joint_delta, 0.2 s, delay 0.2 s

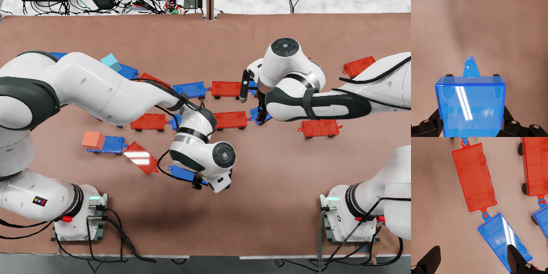R joints 71 -1 -26 -138 -1 137 -34, 336 -184 174, 0 0 -100, 98 -18 0, 89. L joints -21 35 -61 -126 43 119 -11, 105 66 82, 5 26 -97, -98 19 0, 72. Camera -93 17 1041, 34 1 -94, 0 -100 -1

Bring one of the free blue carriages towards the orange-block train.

R500500500500500500500501 L449555558522549538460460
